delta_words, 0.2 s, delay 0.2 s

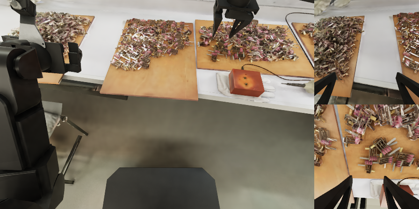R 209 273 418, -2 100 0, 99 2 -14, 51. L -263 258 311, -8 54 84, 99 13 0, 100. Base. Camera 366, 0 87 50, 100 0 0

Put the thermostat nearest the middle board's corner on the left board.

R left 1 down 12 near 13 tipaway 1 cw 3 tipright 2 close 1 L right 0 close 1
